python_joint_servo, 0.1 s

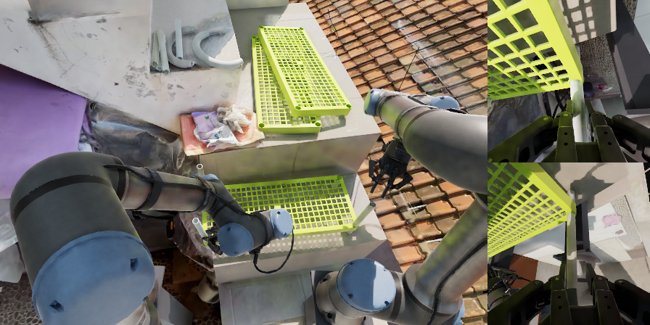R joints -102 -107 -106 -107 104 9, 298 -444 218, -68 39 -62, -49 -87 -2, 29. L joints -142 -102 -132 -70 122 36, 175 100 123, 13 70 -70, -99 17 -2, 18. Camera -153 -29 1019, 57 2 -82, 3 -100 0
right.servo_j([-1.783, -1.867, -1.844, -1.873, 1.821, 0.153])
right.gripper.move(0.029)
left.servo_j([-2.478, -1.772, -2.312, -1.216, 2.133, 0.632])
left.gripper.move(0.018)

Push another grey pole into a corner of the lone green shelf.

left.servo_j([-2.480, -1.778, -2.310, -1.212, 2.132, 0.629])
left.gripper.move(0.000)
